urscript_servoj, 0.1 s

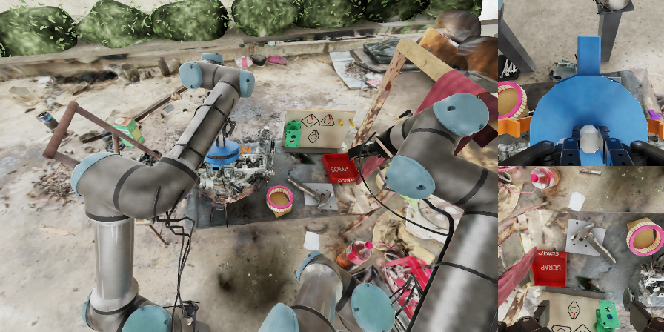R joints 45 -127 111 -96 -70 -42, 376 -361 418, 48 1 -88, -2 100 0, 88. L joints 63 -57 47 -60 -100 -17, 592 97 311, -39 1 -92, 13 99 -4, 23. Camera -43 26 924, 63 -4 -77, -8 -100 -2
servoj([0.7936, -2.2098, 1.9403, -1.6697, -1.2256, -0.7313]) # right
rq_move(0) # right
servoj([1.0952, -0.9873, 0.8178, -1.0398, -1.7423, -0.3002]) # left
rq_move(188) # left

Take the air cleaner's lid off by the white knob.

servoj([1.0976, -0.9797, 0.7944, -1.0231, -1.7415, -0.2977]) # left
rq_move(254) # left
